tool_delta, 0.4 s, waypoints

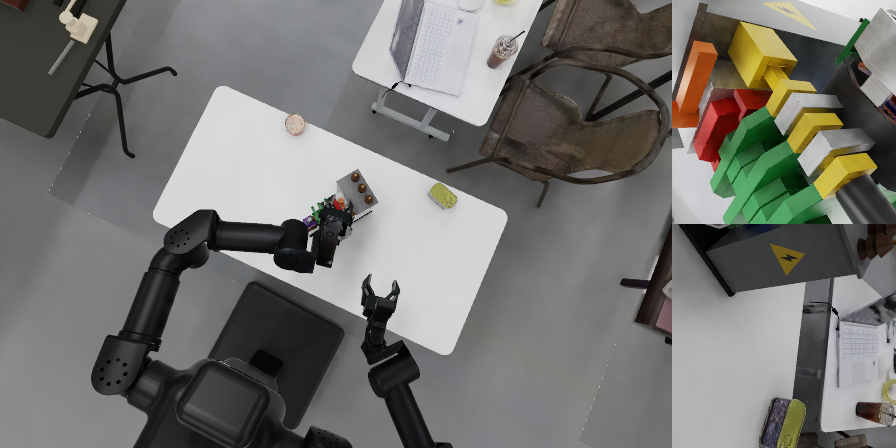R 143 1179 -60, 20 55 81, 97 0 -24, 71. L 14 1126 175, 18 71 68, -97 0 26, 39. Camera 1383, 0 100 10, 100 0 0

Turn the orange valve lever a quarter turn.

R500500500500500500499 L498501507500499500465
